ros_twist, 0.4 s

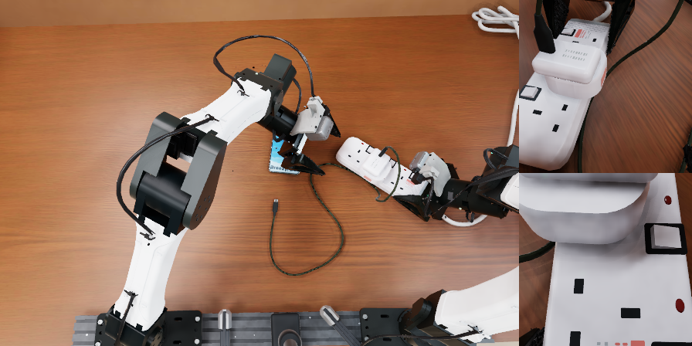R 287 -284 19, 40 58 -71, 80 -60 -4, 69. L 339 -107 89, -39 -81 -43, -91 42 3, 88. Camera 59 24 770, 33 2 -94, -1 -100 -2

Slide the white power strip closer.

right_twist: {linear: {x: -0.018, y: 0.021, z: 0.000}, angular: {x: 0.01, y: 0.00, z: 0.15}}
right_gripper: {position: 0.028}
left_twist: {linear: {x: -0.001, y: -0.016, z: -0.001}, angular: {x: -0.04, y: -0.01, z: -0.09}}
left_gripper: {position: 0.088}
